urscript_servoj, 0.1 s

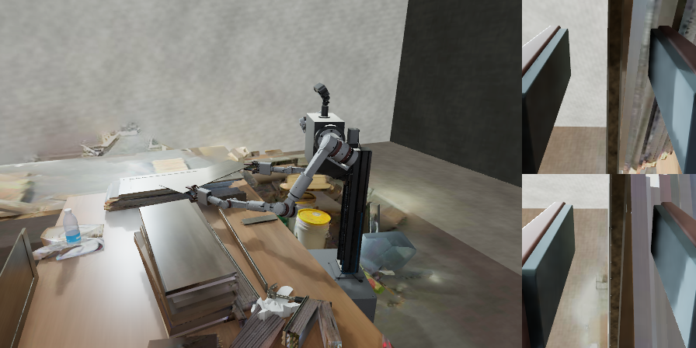R joints 69 -106 -75 -110 2 -4 80, 510 -411 147, 94 -34 -1, -1 0 -100, 31. L joints -121 -86 142 -59 -19 -12 82, 859 20 148, 74 -68 0, -1 -1 -100, 31. Torso joints 629. Base. Head 0 35. Camera 499 1943 949, -4 -94 -34, -100 4 0
servoj([1.2096, -1.8429, -1.3061, -1.9203, 0.0277, -0.0687, 1.3910]) # right
rq_move(154) # right
servoj([-2.1203, -1.5050, 2.4823, -1.0270, -0.3388, -0.2122, 1.4227]) # left
rq_move(154) # left
set_torso([0.629])
set_base([0.000, 0.000, 0.0000])
set_head([-0.0001, 0.6099])

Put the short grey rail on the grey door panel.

servoj([1.1482, -1.8752, -1.3324, -1.9394, 0.0176, -0.1153, 1.3818]) # right
rq_move(152) # right
servoj([-2.0628, -1.4568, 2.4543, -1.1473, -0.3271, -0.1637, 1.4345]) # left
rq_move(152) # left
set_head([-0.0001, 0.6081])
